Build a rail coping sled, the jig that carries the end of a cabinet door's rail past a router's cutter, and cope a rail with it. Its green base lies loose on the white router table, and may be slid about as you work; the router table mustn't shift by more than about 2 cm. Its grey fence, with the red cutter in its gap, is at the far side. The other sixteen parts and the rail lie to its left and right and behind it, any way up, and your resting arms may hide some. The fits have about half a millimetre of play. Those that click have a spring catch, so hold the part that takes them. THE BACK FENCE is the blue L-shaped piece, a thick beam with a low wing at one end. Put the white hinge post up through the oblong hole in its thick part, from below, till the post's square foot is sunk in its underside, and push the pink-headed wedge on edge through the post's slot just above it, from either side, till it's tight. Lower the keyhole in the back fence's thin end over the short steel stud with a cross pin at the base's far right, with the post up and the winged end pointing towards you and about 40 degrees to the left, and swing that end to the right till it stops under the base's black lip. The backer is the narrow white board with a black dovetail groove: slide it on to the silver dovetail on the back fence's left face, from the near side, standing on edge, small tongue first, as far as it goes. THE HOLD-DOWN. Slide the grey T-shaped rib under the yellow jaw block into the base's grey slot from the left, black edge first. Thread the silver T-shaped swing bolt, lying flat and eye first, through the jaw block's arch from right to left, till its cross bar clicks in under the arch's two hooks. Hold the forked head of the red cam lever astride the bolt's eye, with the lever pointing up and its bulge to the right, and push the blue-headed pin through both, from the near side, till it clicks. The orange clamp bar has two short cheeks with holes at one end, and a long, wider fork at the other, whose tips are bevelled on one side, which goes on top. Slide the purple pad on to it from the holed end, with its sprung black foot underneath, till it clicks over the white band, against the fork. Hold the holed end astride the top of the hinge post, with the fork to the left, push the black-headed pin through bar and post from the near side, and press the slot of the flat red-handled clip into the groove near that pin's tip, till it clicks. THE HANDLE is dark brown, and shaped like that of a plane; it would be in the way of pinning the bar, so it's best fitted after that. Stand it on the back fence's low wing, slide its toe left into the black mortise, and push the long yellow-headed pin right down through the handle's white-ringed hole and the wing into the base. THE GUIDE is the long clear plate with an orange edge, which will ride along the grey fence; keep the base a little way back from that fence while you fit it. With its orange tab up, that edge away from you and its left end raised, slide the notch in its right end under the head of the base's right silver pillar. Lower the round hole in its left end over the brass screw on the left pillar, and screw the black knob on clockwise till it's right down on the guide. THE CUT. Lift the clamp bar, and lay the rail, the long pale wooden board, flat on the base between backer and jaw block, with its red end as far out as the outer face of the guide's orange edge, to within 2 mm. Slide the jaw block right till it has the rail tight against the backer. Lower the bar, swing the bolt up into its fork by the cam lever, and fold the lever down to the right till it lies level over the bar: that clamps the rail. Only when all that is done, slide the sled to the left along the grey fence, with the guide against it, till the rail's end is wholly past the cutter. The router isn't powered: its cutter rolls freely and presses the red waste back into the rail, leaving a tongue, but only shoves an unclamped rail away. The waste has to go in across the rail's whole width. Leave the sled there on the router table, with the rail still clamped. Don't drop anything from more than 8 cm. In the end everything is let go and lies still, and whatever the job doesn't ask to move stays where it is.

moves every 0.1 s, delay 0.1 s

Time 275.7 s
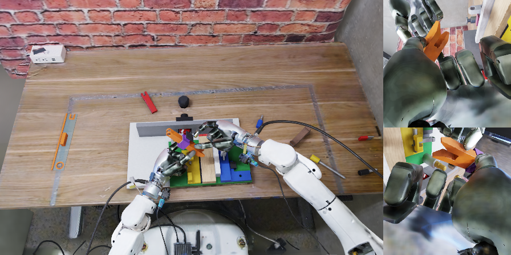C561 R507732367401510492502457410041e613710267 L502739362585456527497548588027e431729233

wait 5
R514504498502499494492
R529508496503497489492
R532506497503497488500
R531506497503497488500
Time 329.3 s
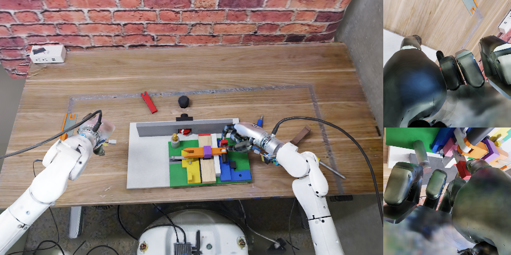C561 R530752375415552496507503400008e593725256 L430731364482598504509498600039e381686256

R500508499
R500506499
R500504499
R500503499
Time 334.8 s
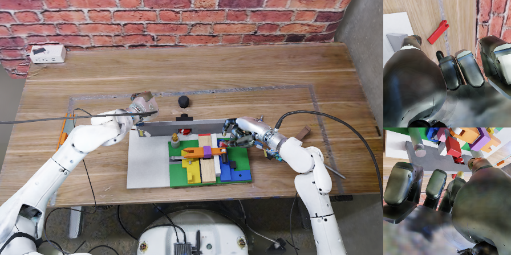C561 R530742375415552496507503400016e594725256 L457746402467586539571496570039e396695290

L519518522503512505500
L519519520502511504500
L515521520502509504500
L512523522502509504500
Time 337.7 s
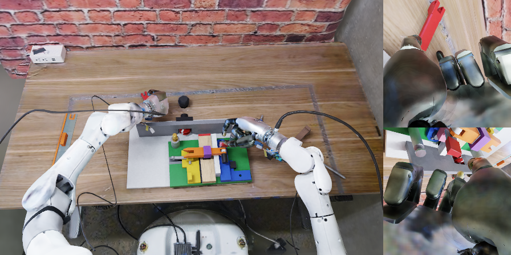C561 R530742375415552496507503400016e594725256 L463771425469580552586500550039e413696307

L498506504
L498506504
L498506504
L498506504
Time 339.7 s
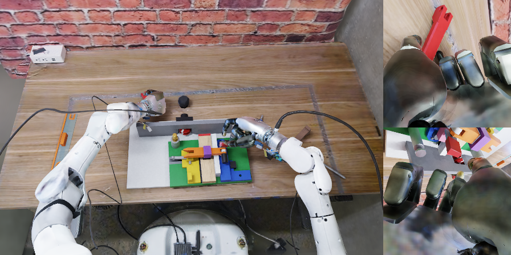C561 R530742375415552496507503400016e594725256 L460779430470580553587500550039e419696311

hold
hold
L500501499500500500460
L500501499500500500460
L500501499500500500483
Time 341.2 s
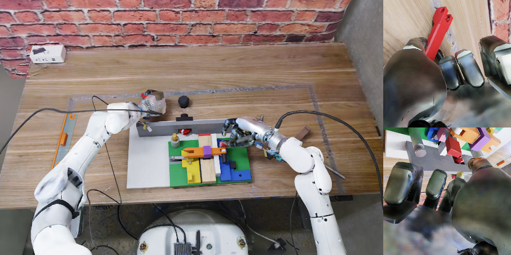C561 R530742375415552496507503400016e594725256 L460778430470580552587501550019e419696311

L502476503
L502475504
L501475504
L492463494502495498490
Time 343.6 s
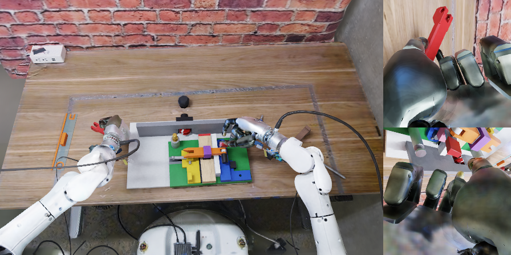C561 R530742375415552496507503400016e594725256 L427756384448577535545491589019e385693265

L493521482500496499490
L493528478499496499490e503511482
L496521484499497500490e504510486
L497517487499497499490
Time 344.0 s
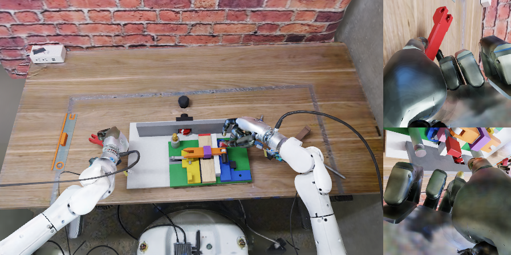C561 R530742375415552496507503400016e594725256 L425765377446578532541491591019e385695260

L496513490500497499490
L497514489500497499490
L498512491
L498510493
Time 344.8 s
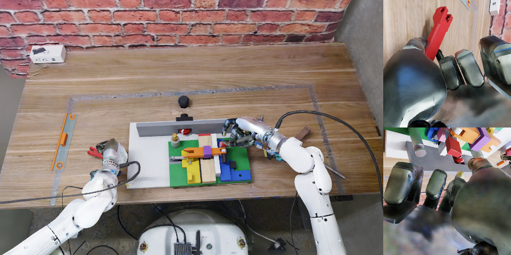C561 R530742375415552496507503400016e594725256 L422773370444578529536492593019e386698255

L499506497
L500503498
hold
L501499502
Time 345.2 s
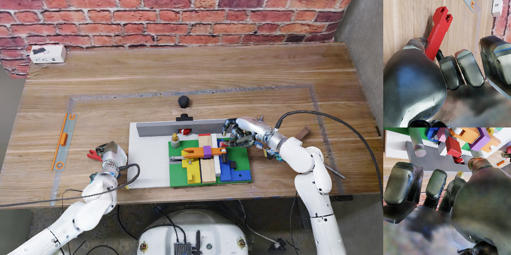C561 R530742375415552496507503400016e594725256 L422775368444578528535492593019e387698254

L501498502
L501498502
L501498502
L501499502
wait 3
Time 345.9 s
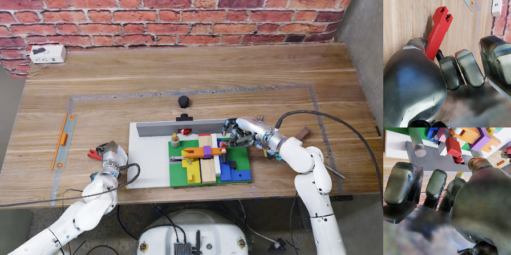C561 R530742375415552496507503400017e594725256 L422775369445578528535491593019e387699254

hold
L500503500
L500506500
L500505499501499500490
L500505499
L500508499
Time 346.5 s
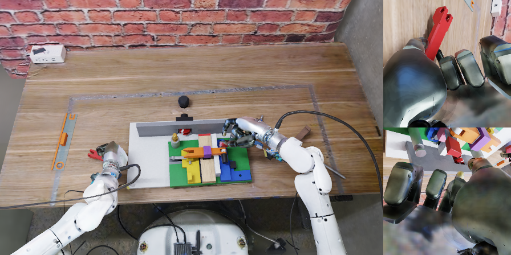C561 R530742375415552496507503400017e594725256 L422776369444578529535490593019e387700254

L500507498
L500505499
L500504500
L500505500
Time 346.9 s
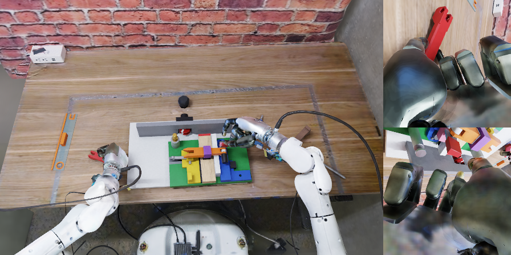C561 R530742375415552496507503400017e594725256 L422778369444578529534490593019e388701254

L500504500
L500503500
L500500500
hold
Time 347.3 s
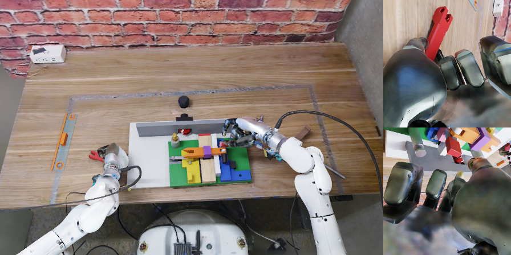C561 R530742375415552496507503400017e594725256 L422779369444578529534490593019e389702254

hold
hold
L500500500500500500521
L500500500500500500521
L500500500500500500515
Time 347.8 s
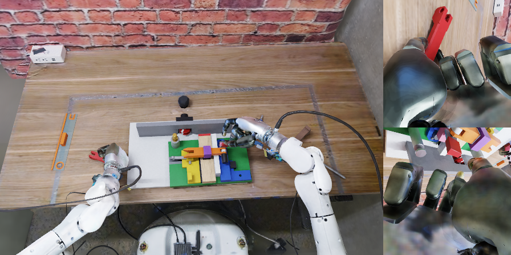C561 R530742375415552496507503400017e594725256 L422779369444578529534490593026e389702254

hold
hold
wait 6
L501493499
L503486498
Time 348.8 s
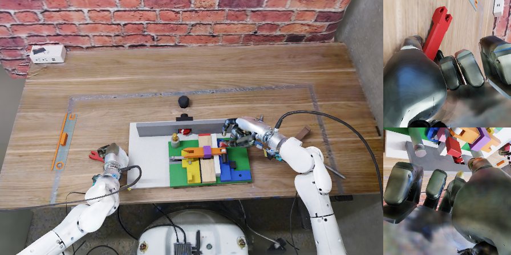C561 R530742375415552496507503400017e594725256 L422779369444578529534490593034e389702254

L504481498
L505481498
L505481498
L505481498
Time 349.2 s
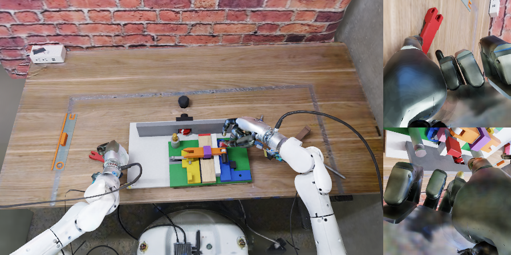C561 R530742375415552496507503400017e594725256 L424772369444578528534490594034e387699254

L507490497500500506500
L508498497500499511500
L513505496500499510500
L510503499500500505500
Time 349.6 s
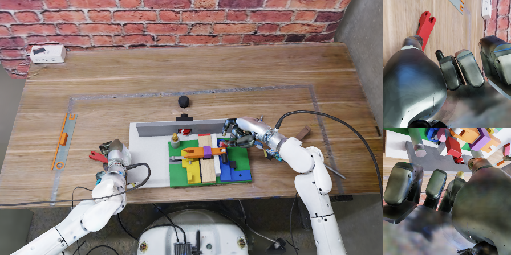C561 R530742375415552496507503400017e594725256 L426768368436571528534494594034e389701256

L508504498499500504500
L506502499500499507500
L510504498500499509500
L510504498499499508500
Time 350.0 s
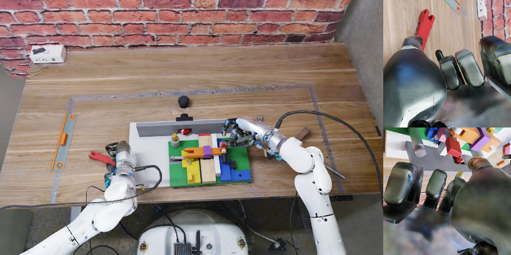C561 R530742375415552496507503400017e594725256 L428769367429565527533497594034e393707258

L507504499499499504500
L503501500
hold
hold
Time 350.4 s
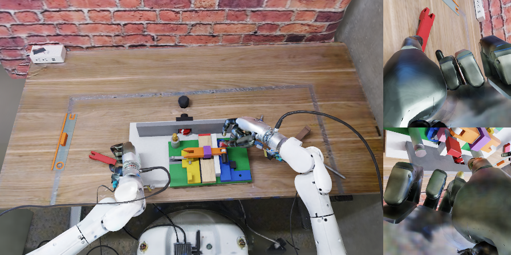C561 R530742375415552496507503400017e594725256 L430769367425561526532500595034e396710259

hold
L499503501
L498506501
L497507501
L497507501
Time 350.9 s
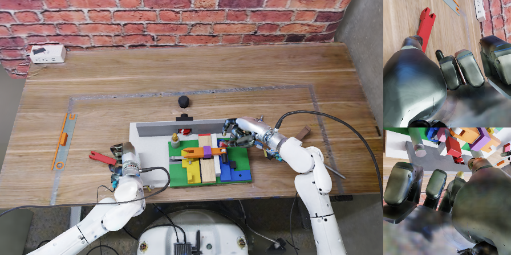C561 R530742375415552496507503400017e594725256 L429771367425561526532500595034e396710259

L497508501
L497508501
L497508500
L496508500
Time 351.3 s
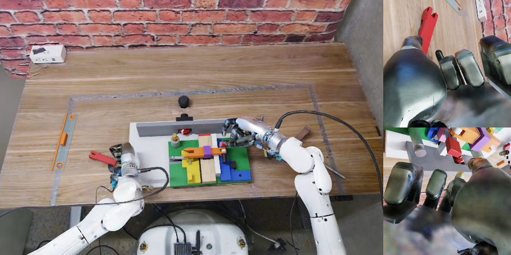C561 R530742375415552496507503400017e594725256 L428773368425561526532500595034e397711259

L497508500
L498506500
L498506500
L496506501
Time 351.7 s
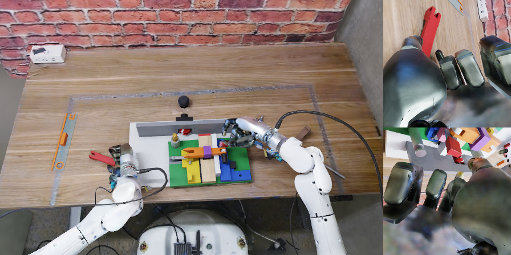C561 R530742375415552496507503400017e594725256 L427775368425561526532500595034e397711259

L495507501
L495507501
L496505500500500499500
L496504500
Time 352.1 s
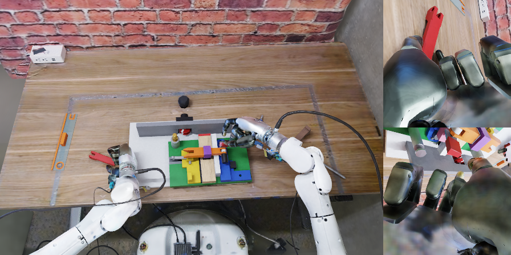C561 R530742375415552496507503400017e594725256 L426777369425561526533499595034e397711259

L494505501
L494504501
L495503501
L496502501
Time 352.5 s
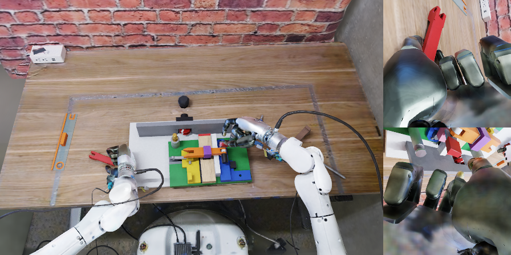C561 R530742375415552496507503400017e594725256 L424779369426562526533499594034e396711258

L496502501
L496502501
L497502500
L497502500499500500464
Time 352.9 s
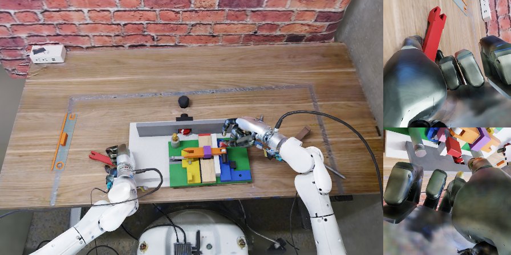C561 R530742375415552496507503400017e594725256 L424779369426562526533499594034e396711258

L497502499499500500464
L498501499500500500483
L499501499500500500483
L499502499500500500483
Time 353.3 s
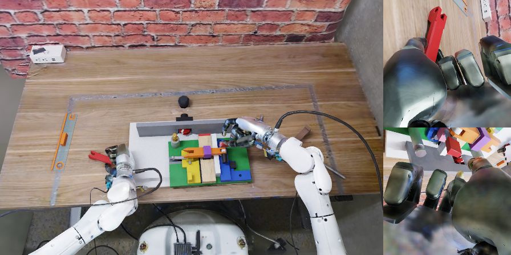C561 R530742375415552496507503400017e594725257 L423779370426562526533499594021e396710258

hold
hold
L500500500
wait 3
R506497504504496494517
R512494508508493488517
R515491512509492485508
R514492511509491485500
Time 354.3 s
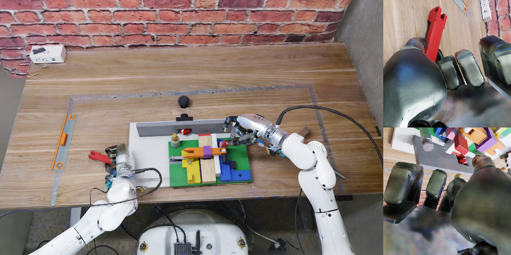C561 R533741376421561494514509401032e598723260 L423779370426562526533499594021e396710258

R513494511509491486500
R514496510509491486500
R514499510509491485500
R514500511509491485500
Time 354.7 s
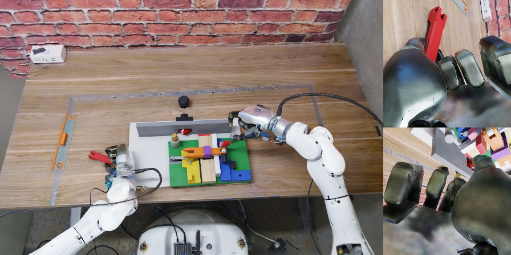C561 R539739381436577495529518406033e604718268 L423779370426562526533499594021e396710258

R513502510509491486500
R514504510509492486500
R514506510509492486500
R513506510509491486500
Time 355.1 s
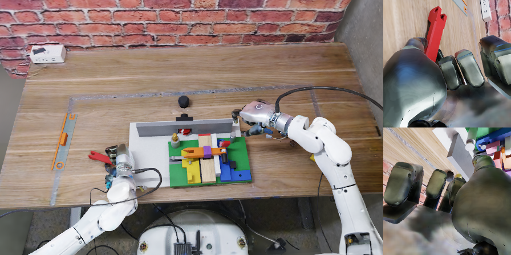C561 R545741385454589499544523413033e609712273 L423779370426562526533499594021e396710258

R513508510509491486500
R513509510509491486500
R513510509508491485500
R513510509508491485500
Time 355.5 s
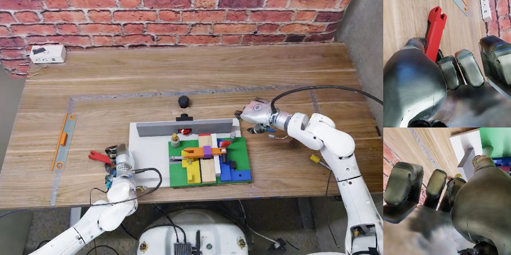C561 R551745389472596508559523423033e612708277 L423779370426562526533499594021e396710258

R512511509509491486500
R513514509509491486500
R513516508508491486500
R512516508508491486500
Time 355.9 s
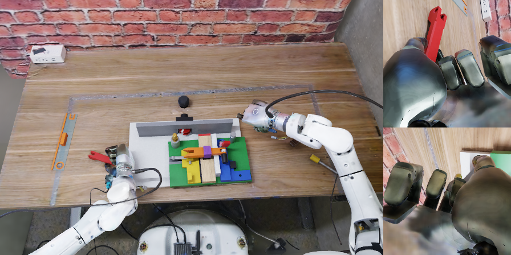C561 R557750393491598519573519434033e614705279 L423779370426562526533499594021e396710258

R512518508508491486500
R512521507508491486500
R510522506508492487500
R508521505506493489500
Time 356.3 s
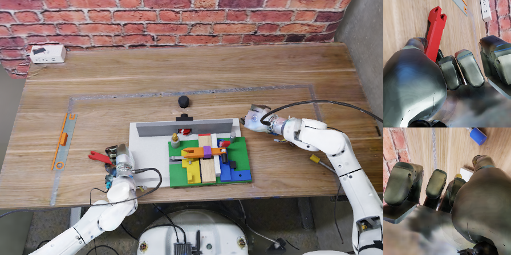C561 R563757398508594532583511446033e615703280 L423779370426562526533499594021e396710258

R505519503505494492500
R502511501502497496500
R502509500502498497500
R503509502502497496500
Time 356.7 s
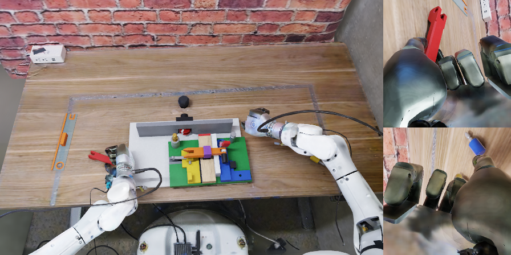C561 R565763400515591539588506452033e616703279 L423779370426562526533499594021e396710258

R503510501502497495500e503496501
R503508502502498496500
R502507502502498497500
R501507502502498497500
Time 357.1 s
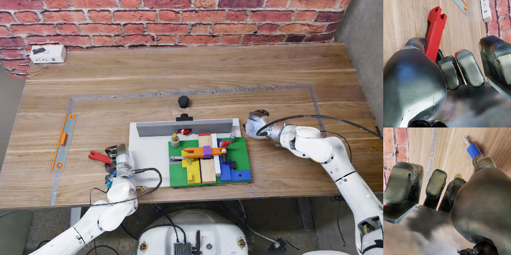C561 R567766401519588543589502455033e617702279 L423779370426562526533499594021e396710258

R503507502502498497500
R502505501501498498500
R501503500
hold
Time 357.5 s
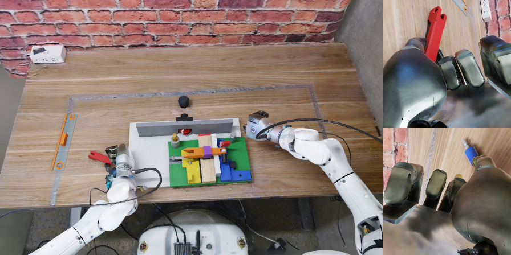C561 R568768401521587545590500457033e617702279 L423779370426562526533499594021e396710258

hold
hold
R500502502
R501505503501499500500
R501506503
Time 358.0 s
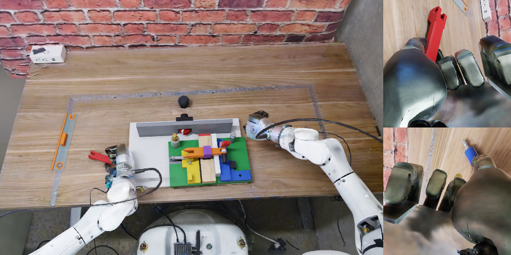C561 R568769402521586546591500458033e616702280 L423779370426562526533499594021e396710258

R501508502500499500500
R500507503
R500507503500499500500
R500507503
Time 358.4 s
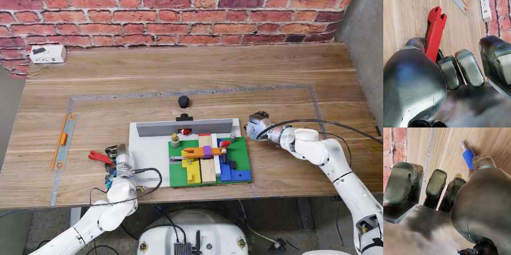C561 R569771403521586546591500459033e616702281 L423779370426562526533499594021e396710258

R501507503500499500500
R500507503
R500504502
R499504502
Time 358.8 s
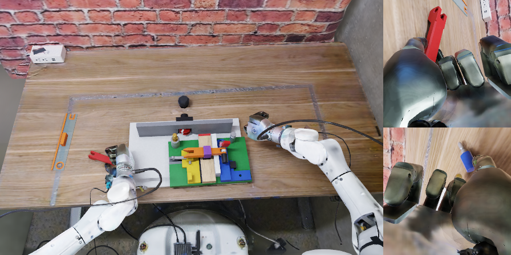C561 R569774404520586547592500460033e615703282 L423779370426562526533499594021e396710258

R500505503500499500500
R500507503
R500507503
R499505502
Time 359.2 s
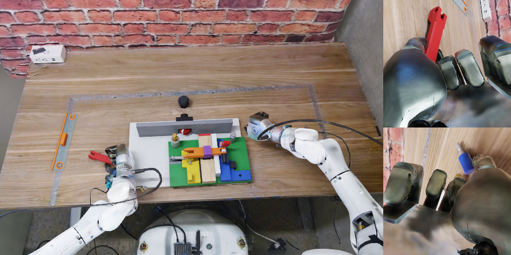C561 R570776405520586547592500461033e614703283 L423779370426562526533499594021e396710258

R499505502
R500505503
R500505503
R499504502
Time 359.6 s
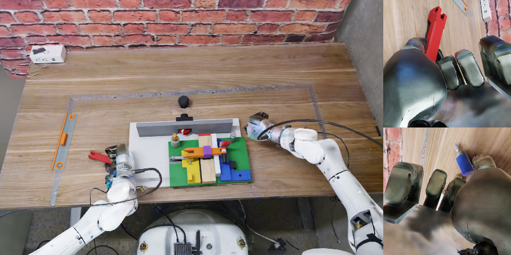C561 R570778406520586547592500461033e613703283 L423779370426562526533499594021e396710258

R499503502
R499502501
R499502501
R498502501
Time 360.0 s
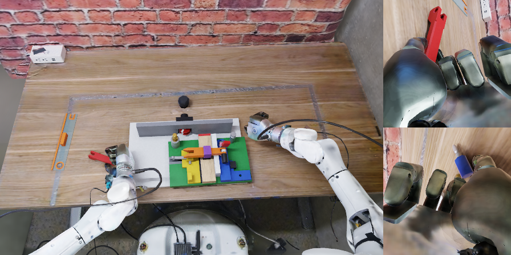C561 R571779407520586547592500461033e613704284 L423779370426562526533499594021e396710258

R498502501500499501493
R498502500500499500493
R499502499
hold
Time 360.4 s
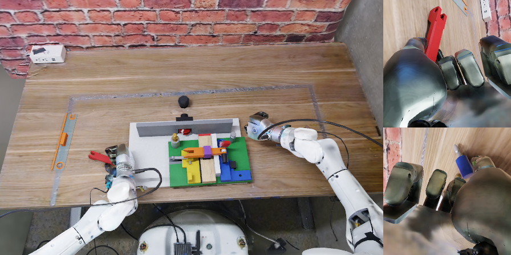C561 R570779407520586547592500461029e613704285 L423779370426562526533499594021e396710258

hold
hold
R499502499499500500473
R499503499499500500473
R500502500500500500487
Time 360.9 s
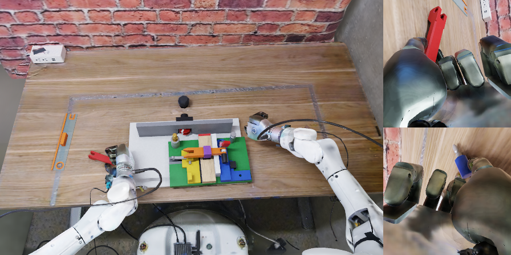C561 R570779407520586547592500461017e613704285 L423779370426562526533499594021e396710258

R500501499500500500487
R500501499500500500487
hold
hold
R500500500
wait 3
R500493500 L500493500
R500485500 L500485500
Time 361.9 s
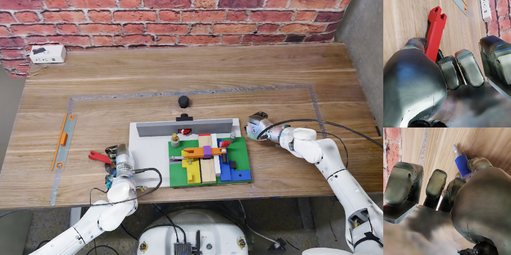C561 R570779407520586547592500461017e613704285 L423779369426562526533499595021e396710258

R501479502 L500479502
R502476504 L499476503
R501476504 L499476503
R501476504 L499476504
